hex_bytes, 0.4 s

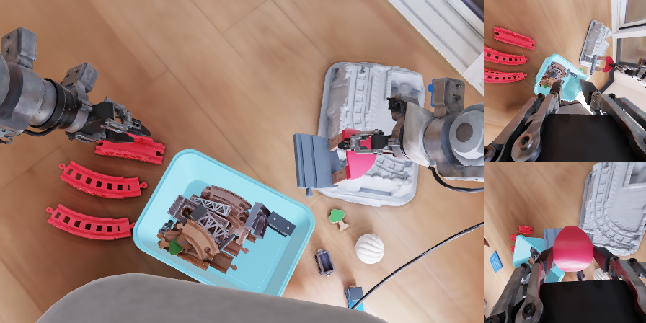R 211 979 281, -42 89 20, 91 42 3, 68. L -170 855 265, 52 85 2, 84 -52 13, 34. Camera 1203, 0 97 25, 100 0 0

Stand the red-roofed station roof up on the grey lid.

946A697CA5AD86082DBB17EE7ED8078067FF7F8A91
